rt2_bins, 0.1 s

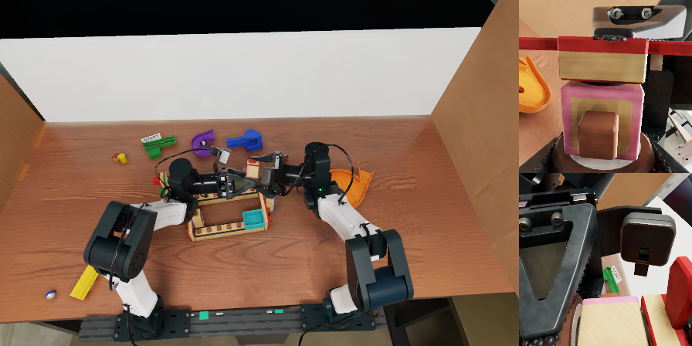R 331 -33 263, 27 95 -12, 68 -10 73, 71. L 316 -27 240, 2 -100 4, -72 2 69, 51. Camera -150 -30 964, 56 -2 -83, -4 -100 0

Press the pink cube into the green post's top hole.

0 128 128 128 128 128 129 181 128 128 128 128 128 128 81
